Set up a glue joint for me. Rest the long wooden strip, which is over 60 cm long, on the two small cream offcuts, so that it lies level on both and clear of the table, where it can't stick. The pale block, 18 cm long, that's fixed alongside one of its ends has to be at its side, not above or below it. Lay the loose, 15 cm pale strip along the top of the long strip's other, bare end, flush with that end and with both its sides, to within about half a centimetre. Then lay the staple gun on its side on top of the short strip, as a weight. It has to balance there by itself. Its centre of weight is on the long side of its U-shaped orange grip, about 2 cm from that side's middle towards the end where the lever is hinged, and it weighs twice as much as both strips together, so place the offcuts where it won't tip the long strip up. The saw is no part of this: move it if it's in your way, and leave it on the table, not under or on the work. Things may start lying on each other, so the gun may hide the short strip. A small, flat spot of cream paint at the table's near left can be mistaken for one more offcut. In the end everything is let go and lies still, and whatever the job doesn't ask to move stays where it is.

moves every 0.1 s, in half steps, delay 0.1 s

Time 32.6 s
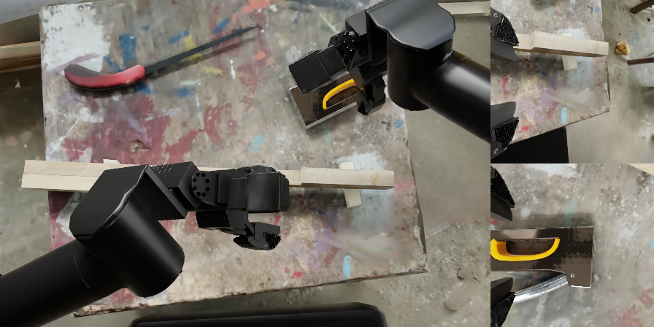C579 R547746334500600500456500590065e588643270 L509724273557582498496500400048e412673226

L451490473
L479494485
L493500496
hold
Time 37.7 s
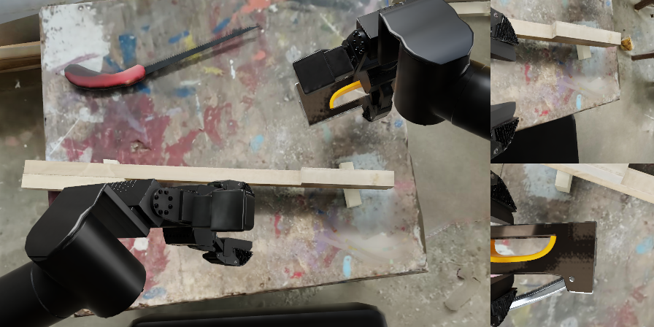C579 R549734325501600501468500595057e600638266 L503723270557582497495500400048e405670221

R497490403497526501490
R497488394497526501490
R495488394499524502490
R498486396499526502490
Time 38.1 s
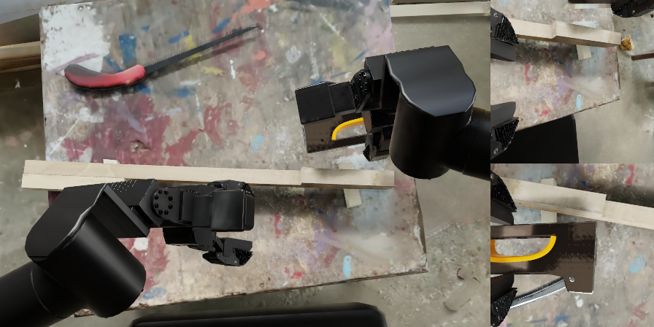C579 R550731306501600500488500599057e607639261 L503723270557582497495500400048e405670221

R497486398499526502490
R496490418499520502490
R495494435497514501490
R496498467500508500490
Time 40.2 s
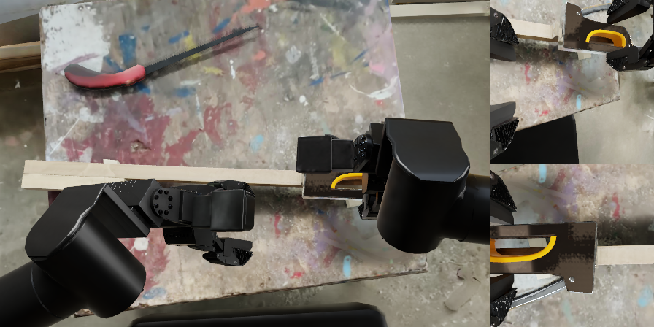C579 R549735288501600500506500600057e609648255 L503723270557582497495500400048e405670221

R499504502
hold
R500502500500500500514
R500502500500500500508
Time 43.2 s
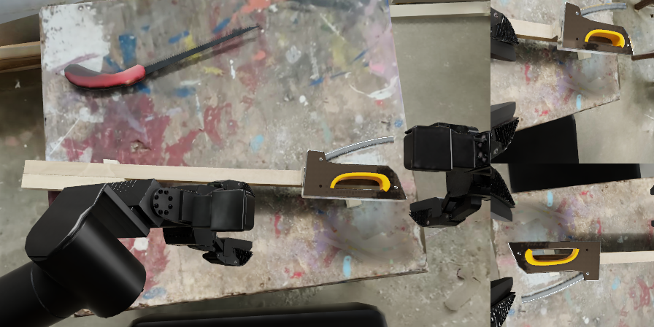C579 R561711284469595501506500600064e634628227 L503723270557582497495500400048e405670221

hold
hold
hold
hold
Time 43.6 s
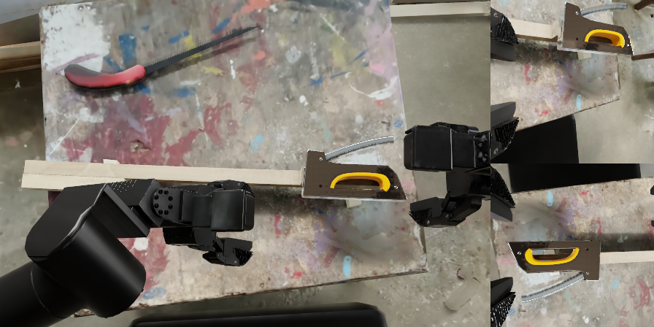C579 R561711284469595502506500600064e634628227 L503723270557582497495500400048e405670221

hold
hold
hold
hold
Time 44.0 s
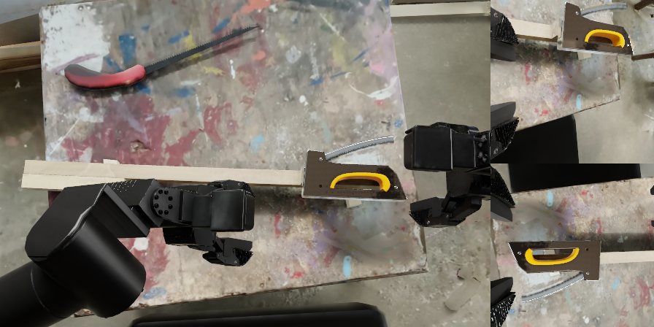C579 R561711284469595502506500600064e634628227 L503723270557582497495500400048e405670221

done
